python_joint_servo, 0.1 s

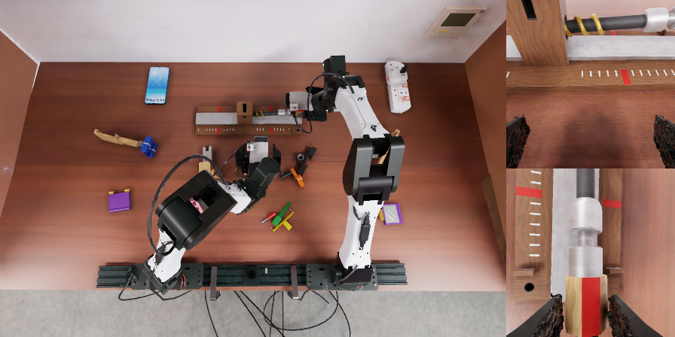R joints 4 134 111 -51 -23 -89, 513 -152 76, 24 41 -88, 96 4 28, 29. L joints -47 122 49 40 -37 -24, 396 -15 40, 90 -7 -43, -5 -100 4, 88. Camera 38 5 903, 31 0 -95, 0 -100 0
right.servo_j([0.062, 2.341, 1.943, -0.887, -0.401, -1.559])
right.gripper.move(0.029)
left.servo_j([-0.813, 2.131, 0.857, 0.704, -0.641, -0.412])
left.gripper.move(0.088)

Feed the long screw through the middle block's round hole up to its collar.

right.servo_j([0.044, 2.398, 1.983, -0.891, -0.467, -1.610])
right.gripper.move(0.000)
